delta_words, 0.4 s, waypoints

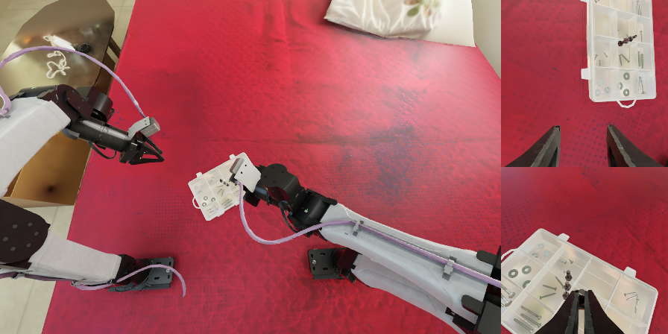R -40 494 142, -74 51 44, 49 -6 87, 4. L -280 480 209, 61 79 -7, 46 -42 -78, 33. Camera 633, 0 94 34, 100 0 0

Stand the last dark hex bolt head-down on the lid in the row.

R left 18 down 43 near 9 tipaway 5 cw 2 tipleft 10 close 4 L right 0 tipaway 0 close 1
